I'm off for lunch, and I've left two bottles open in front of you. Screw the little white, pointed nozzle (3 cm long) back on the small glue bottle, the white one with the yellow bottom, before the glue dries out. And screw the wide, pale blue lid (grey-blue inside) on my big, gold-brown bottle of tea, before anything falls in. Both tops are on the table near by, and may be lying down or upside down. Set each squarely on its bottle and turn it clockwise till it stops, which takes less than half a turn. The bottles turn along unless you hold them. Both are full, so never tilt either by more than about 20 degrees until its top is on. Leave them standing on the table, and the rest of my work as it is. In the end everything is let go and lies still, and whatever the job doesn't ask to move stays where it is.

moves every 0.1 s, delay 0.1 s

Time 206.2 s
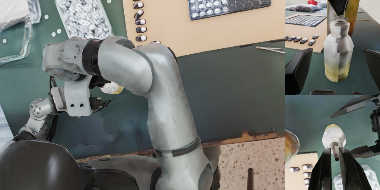C575 R431666260500599483400500503008e472606260 L429679257594503533533499406072e376648210

R501502500 L505500501
L505500502
R500502500 L505500502
L505500501500500499480
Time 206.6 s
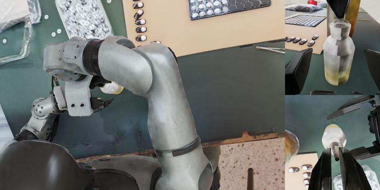C575 R431666260500599483400500503008e472606260 L430679258594503533533499406072e377649211

R501502501 L505500501500500499480
L505499501500500499488
R501502500 L505500501
R501502500 L506500501
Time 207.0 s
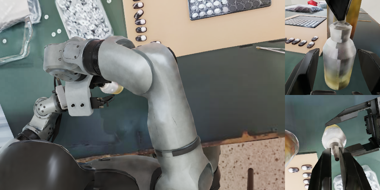C575 R431666260500599483400500502008e472606260 L432679259594502533533499406052e377649211

R501502500e498497499 L504500501
R501502500 L502499501
R501502500 L501499500
R501502500
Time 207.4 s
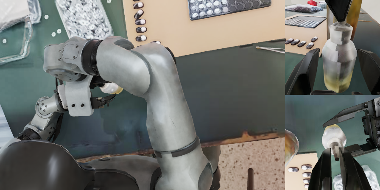C575 R431666260500599484400500502008e472605260 L433679259594502533533499406052e377650211

R501502500
R501502500 L501500500500500500460
R501502500 L501500500500500500460
R501502500 L501500499500500500460
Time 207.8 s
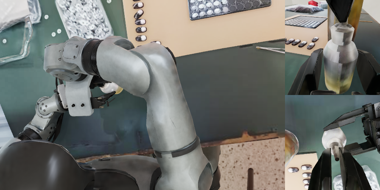C575 R431666260500599483400500502008e472605260 L433679259594502534534499406042e377650211

R501502500 L501500499500500500460
L501500499500500500460
R500502500500508500493 L500500500500493500490
R500502500500515500493 L500500500500485500490
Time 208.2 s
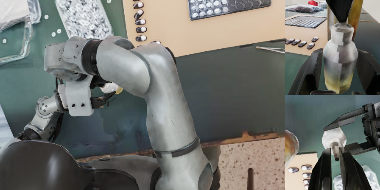C575 R432666260500599483400500503008e472605260 L433679259594502535535500406042e377650211

R500502500500520500493 L500499500500481500490
R500501499500520500493 L500499500500480500490
R500501499500520500493 L500500500500480501490
R501501498499520500493 L500500499500480501490
